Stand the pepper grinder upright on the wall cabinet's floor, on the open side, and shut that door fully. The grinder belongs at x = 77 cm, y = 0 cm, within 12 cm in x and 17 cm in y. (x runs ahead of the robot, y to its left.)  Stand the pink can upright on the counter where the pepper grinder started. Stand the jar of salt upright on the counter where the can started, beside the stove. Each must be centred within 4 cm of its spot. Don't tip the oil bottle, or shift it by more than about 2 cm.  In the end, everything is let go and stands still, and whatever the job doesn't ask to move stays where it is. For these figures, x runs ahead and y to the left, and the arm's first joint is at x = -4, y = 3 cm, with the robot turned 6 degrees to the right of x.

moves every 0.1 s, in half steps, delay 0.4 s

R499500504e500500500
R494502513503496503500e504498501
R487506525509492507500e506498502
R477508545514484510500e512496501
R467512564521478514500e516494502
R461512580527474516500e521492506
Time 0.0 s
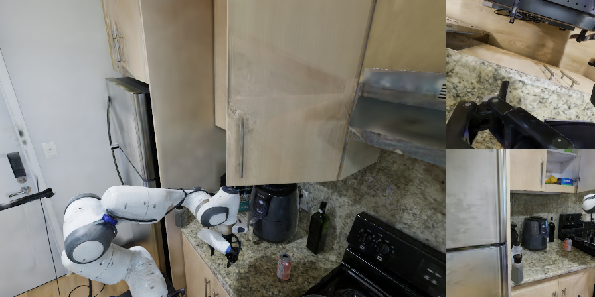C523 R496713440488599492422496562088e404614385

R455514593531470517500e525492507
R448512602534466518500e528490510
R442512610540464520500e532490511
R435508619545462519500e534488514
R431506624549460518500e535488516
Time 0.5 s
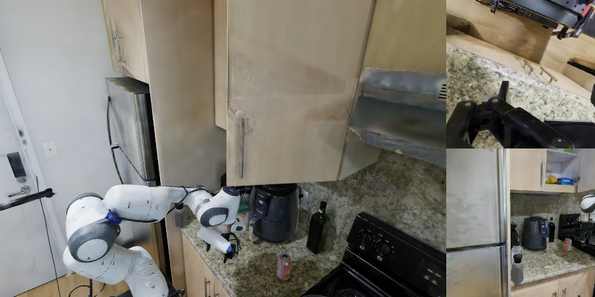C523 R490714449481598501417483553088e406613386

R428502627551460517500e536488519
R428498629554462515500e540488522
R428496629556464514500e541488524
R428492627559466511500e540488528
R429492625560470509500e539490530
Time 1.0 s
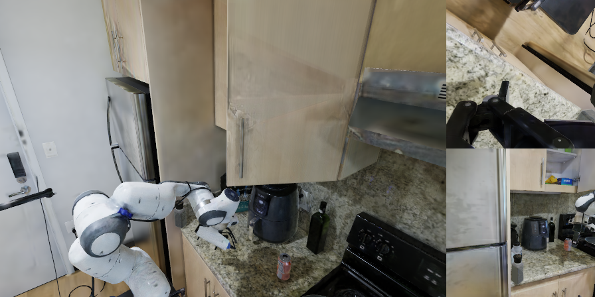C523 R478716470465592521411461525088e412612387

R432490622561474505500e539490532
R438490617560478502500e538492534
R441490612559482498500e536492535
R447494606557486496500e535494537
R451496600554492493500e532494540
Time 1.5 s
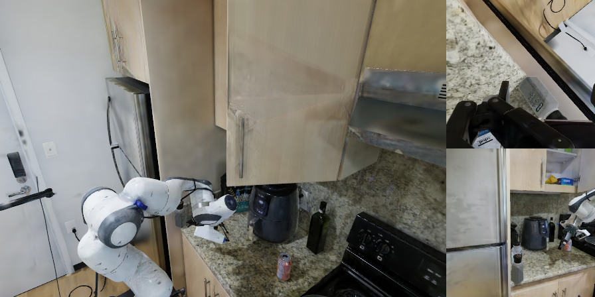C523 R463714495450575543414450488088e419610391

R455500591550496491500e530496540
R461504585547500488500e526496541
R465510578544502485500e523498542
R470514568540504484500e521498541
R474518561534508483500e520500541
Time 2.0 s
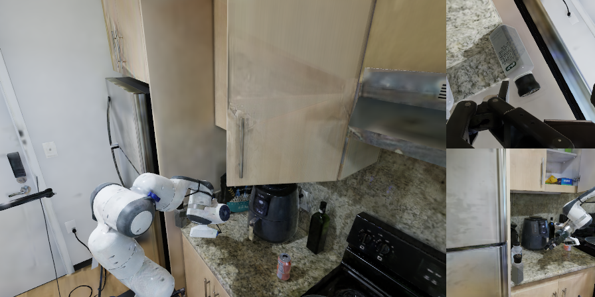C523 R451711515444554563417459462088e425608398

R478522554530510482500e516500538
R481526546524510480500e513500535
R483528539521510479500e511500534
R486528534518510480500e508502531
R488528528514510479500e506502529
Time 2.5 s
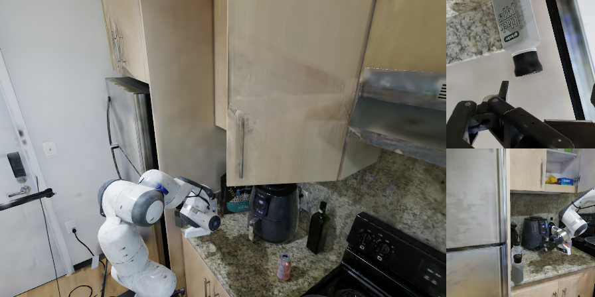C523 R444712529449539577414476455088e429608405

R490526522512510480500e504502524
R491524518509510484500e503502520
R492520512506508485500e501502517
R495518509503506488500e501502513
R498512506503504490500e500500508
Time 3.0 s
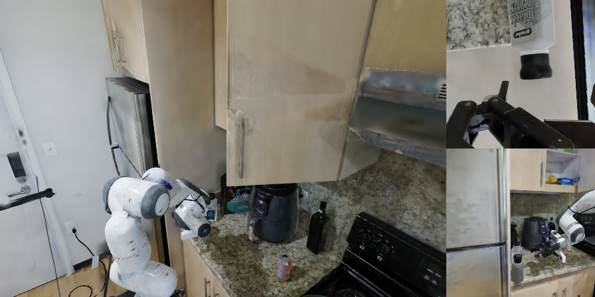C523 R440716536458533585410491458088e431608411

R501508504502504492500e499500504
R501504502500502494500
hold
hold
hold
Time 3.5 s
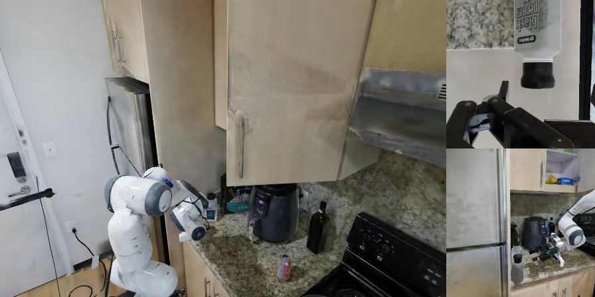C523 R439719538463532587408498462088e431608414

hold
hold
R501496502
R501496502
R501496502
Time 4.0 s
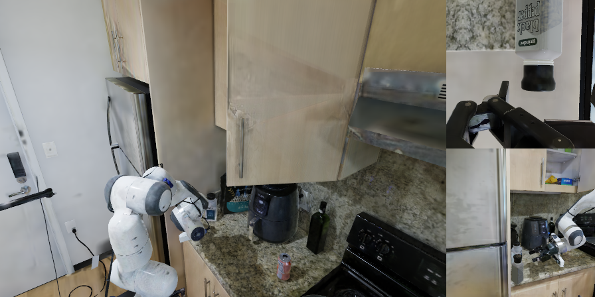C523 R439720538464533587408499462088e431608414

hold
hold
hold
hold
R492504523502500501488
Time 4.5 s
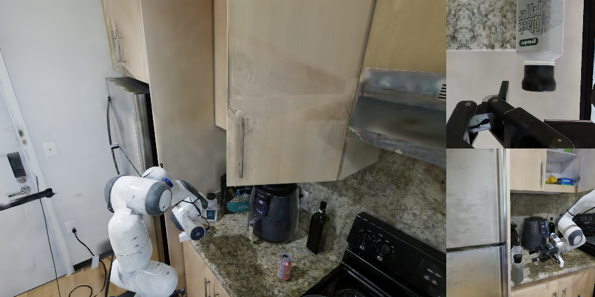C523 R439720538464533587407500462088e431608414

R484510548500500500488
R475520572500500500491
R470534589
R478538577
R484544570
R490544566
R492540556
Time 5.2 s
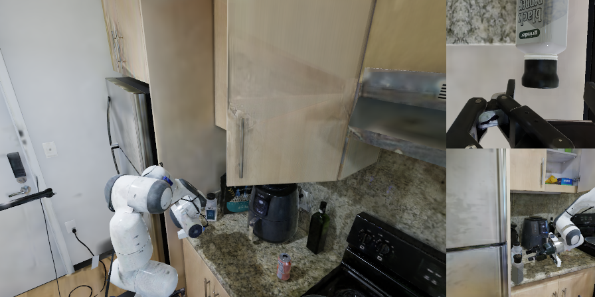C523 R436718544465532588407500463076e431609417

R494536550
R498530535498500499460
R502524521498500499460
R507518512498500499460
R506514508498500499460
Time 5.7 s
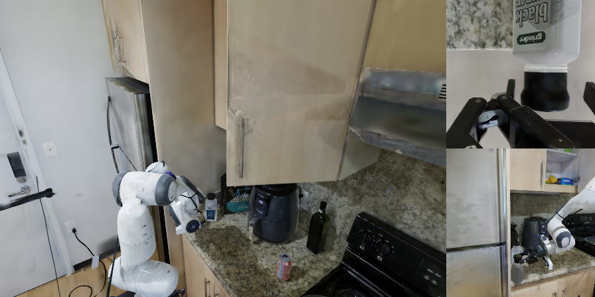C523 R432723555464532588407500462076e433611428

R507512506498500499460
R505514505500500500460
R505512505500500500460
R505512504500500500460
R504512501
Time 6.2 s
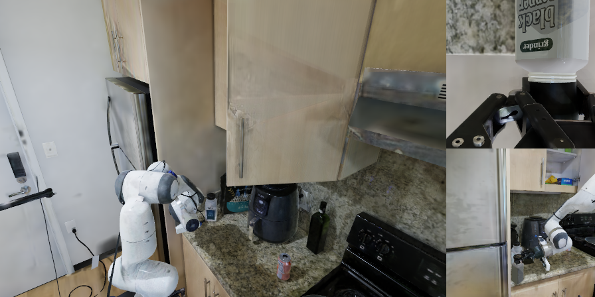C523 R431724558464532588407500462047e433612432

R504514499
R503514497
R503514497
R502492492
R503470488
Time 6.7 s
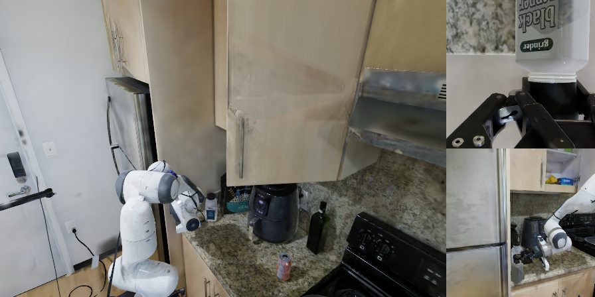C523 R432724559464532588407500462047e433612432

R503440476
R503410461
R498388449
R492378440
R489402445
R486432452
R485460465
R485478473
R487482480
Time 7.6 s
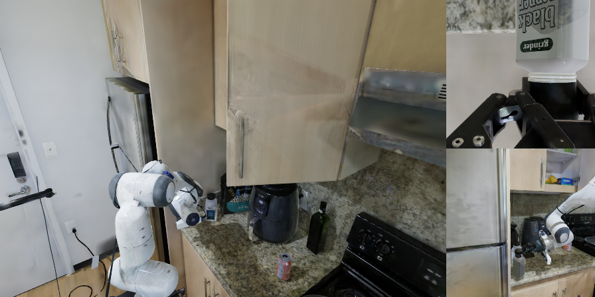C523 R434714556466533588407501463047e431610423

R487482482
R490478485
R493480488
R496486491
R499494496
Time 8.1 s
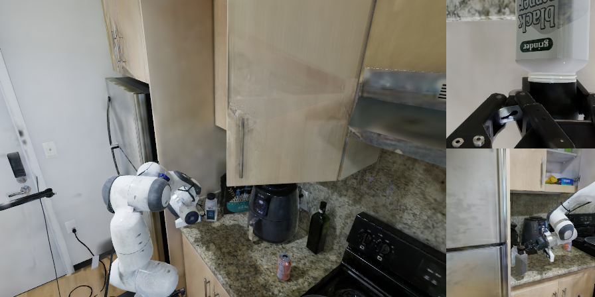C523 R433710552466533588407501463047e430609416

hold
R499504502
R501506504
R501504504
R501504504
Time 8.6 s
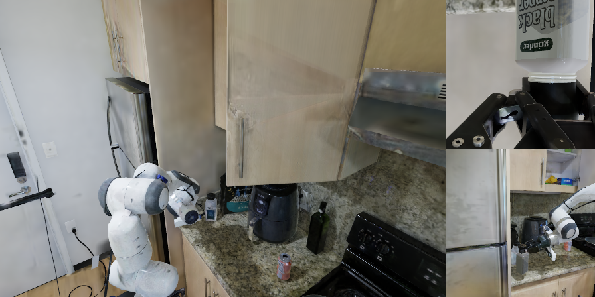C523 R432706550464532588407500462047e429608412

R501504504
R501504504
R501504504
R501504504
R501504504
R501502504
R500500506
R500498506
R501498504
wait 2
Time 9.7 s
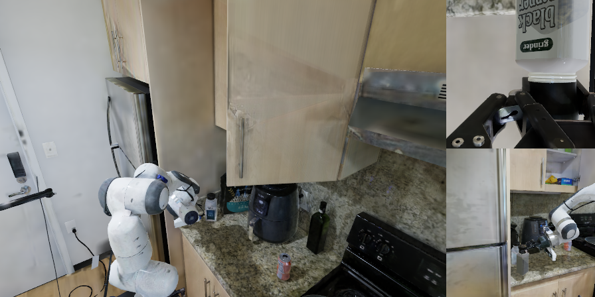C523 R432707550464533588407500462047e429608413

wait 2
R502498501e500500500
R503492503e499500498
R509484507499500502490e499500496
R514474510e500500494
R521462512496498505490e499500489
R532452513496498505490e498498485
R542440514496500507490e497498480
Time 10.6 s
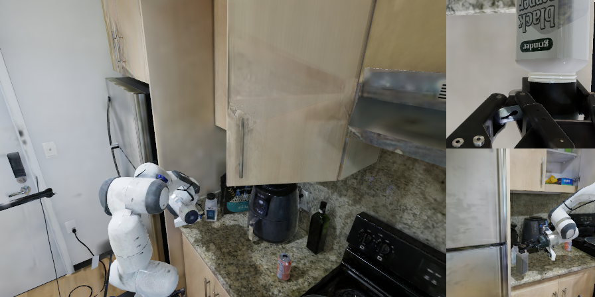C523 R432707551464532588407500462047e429608413

R548430514496502507490e496498476
R553420511496502507490e494498471
R556412508494502507490e492498469
R563404505491504508490e491498466
R568400503491504508490e490498464
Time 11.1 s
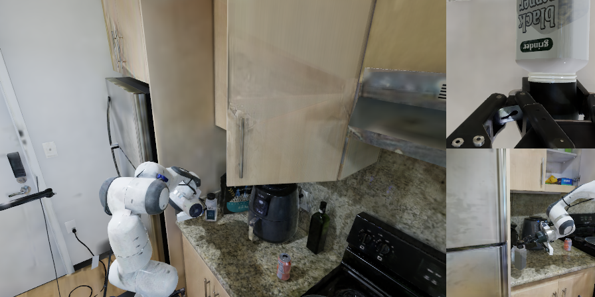C523 R435700555461533586408497460047e429608413

R573396500490506506490e489498466
R578392495488508505490e487500465
R584390491487512502490e485500465
R588386483485516502490e483500464
R593384479483518501490e483500466
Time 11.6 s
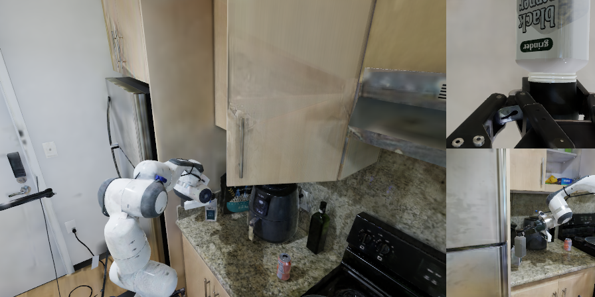C523 R446685558460535585409493460047e428608409

R599382472482522499490e480502467
R605380466482528499490e480502469
R608378458482532497490e479502471
R609378452484536498490e477502471
R611376444485540496490e476502474
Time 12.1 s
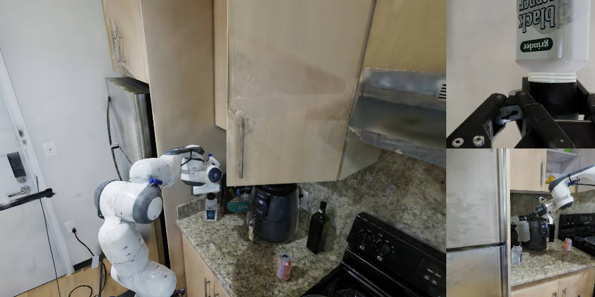C523 R462664557467543584406491468047e427608404

R614374437487544496490e476504476
R613372430488548497490e475504478
R611370423491552495490e474504480
R609370417493554494490e474504482
R605368409495556495490e473504484
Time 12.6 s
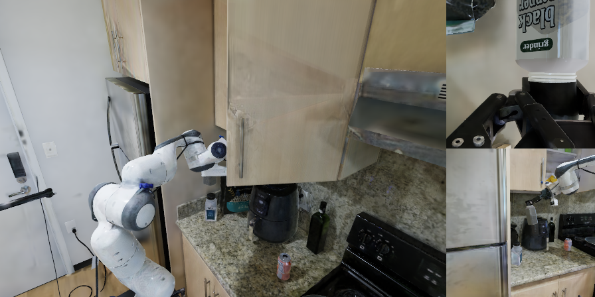C523 R484640550487553584401493489047e423608399

R598368403500556494490e473504486
R593370400502558494490e472504488
R586372395504558493490e474504490
R578376393508556494490e473504492
R568380392510554493490e474504495
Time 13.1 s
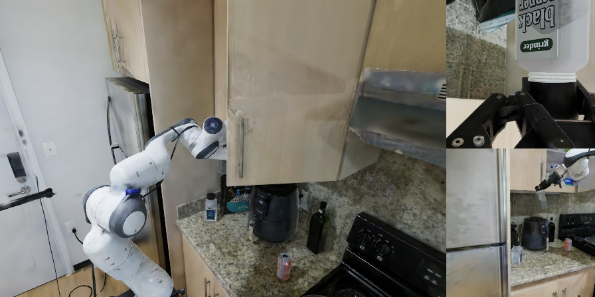C523 R505613535518556581403500522047e419609396

R560386392512552493490e474504495
R552392396512550493490e476504497
R543400400513548491490e477504500
R537408407513544491490e479504500
R531418413512540493490e480504503
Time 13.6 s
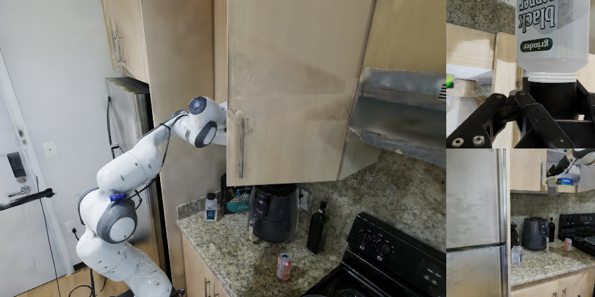C523 R520587516549549572417504555047e415610393

R524428422512534493490e484502504
R522440431512530495490e486502504
R516454442509526496490e488502505
R515468454507520498490e490502506
R511484468504516501490e494500507
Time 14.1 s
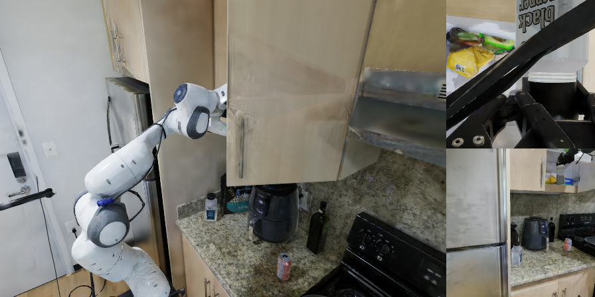C523 R527566498571538559435503576047e411611392

R510498480501510502490e496500505
R510506488499508502490
R509510492497506503490
R509510492497506503490
R509510492497506503490
